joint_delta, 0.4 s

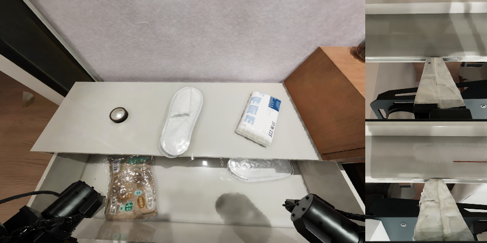R joints 36 100 -30 15 -2 38, 94 -216 6, -47 4 -88, -6 -100 -1, 0. L joints -23 99 -34 20 2 -20, 119 259 6, -48 2 -88, -5 -100 1, 0. Camera 294 30 359, 45 1 -89, -2 -100 -3

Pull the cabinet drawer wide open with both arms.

R516512522476498519500 L491503529474501488500
